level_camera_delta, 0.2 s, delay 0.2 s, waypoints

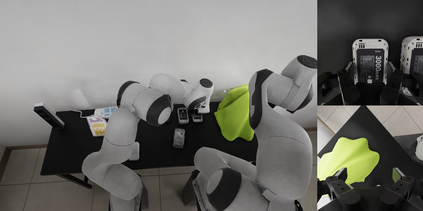R 470 778 438, 2 100 2, -65 3 -76, 85. L 228 1105 604, 0 100 0, -100 0 -6, 60. Camera 1129, -2 85 52, 100 2 0

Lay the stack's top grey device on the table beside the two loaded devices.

R500500500500499500500 L502505502500500500460
